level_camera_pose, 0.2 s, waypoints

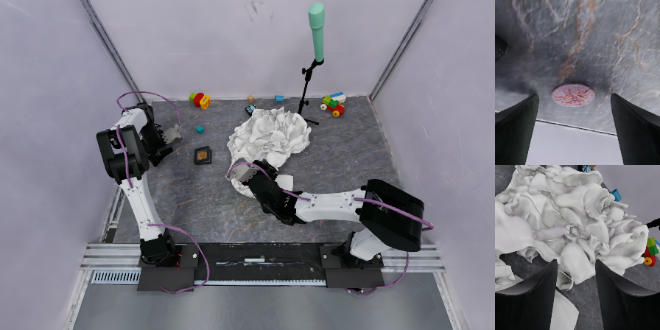R 21 699 394, -28 24 93, 65 -67 36, 39. L -436 835 515, -3 100 -5, 52 -2 -85, 74. Camera 852, -3 87 49, 100 3 0
R505675349472524593565433536039 L391709379497600495552498415074

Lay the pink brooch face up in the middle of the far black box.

R505675349472524593565434536040 L390711379497600496553498415074
